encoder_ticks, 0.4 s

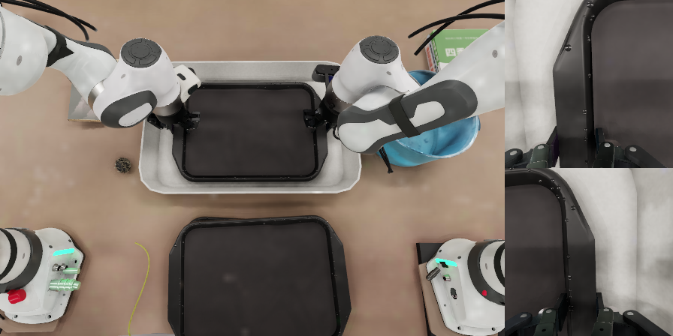R joints 24 22 16 -138 -3 163 41, 370 -179 22, -1 10 -100, 2 -99 -10, 36. L joints -28 21 -11 -141 12 160 -51, 358 216 19, 0 0 -100, 2 -100 0, 40. Camera 1 3 860, 28 1 -96, 2 -100 0
2316,2293,2234,473,2017,3899,2519,36,1729,2282,1917,445,2186,3869,1472,40

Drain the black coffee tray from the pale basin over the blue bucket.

2315,2288,2237,469,2018,3898,2520,0,1730,2277,1915,441,2184,3869,1473,0
